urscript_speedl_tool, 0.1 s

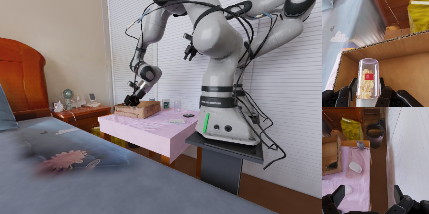R 210 -162 1117, -38 88 29, 59 -1 81, 89. L -242 190 910, -66 75 -7, 38 41 83, 44. Camera 234, 0 19 98, 100 0 0

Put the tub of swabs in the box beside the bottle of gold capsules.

speedl(in_tool([0.000, 0.000, 0.000, 0.00, 0.00, 0.00]), a=5) # right
rq_move(0) # right
speedl(in_tool([0.076, 0.029, -0.231, -0.01, -0.36, 0.34]), a=5) # left
rq_move(128) # left
